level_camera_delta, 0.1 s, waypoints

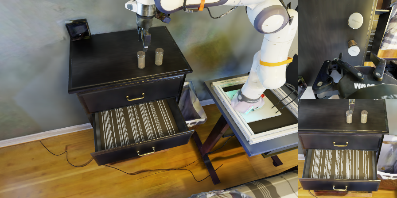R -22 524 749, -8 100 -3, 27 -1 -96, 88. Camera 658, 1 79 61, 100 -2 0

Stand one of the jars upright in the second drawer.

R496501505501502501501
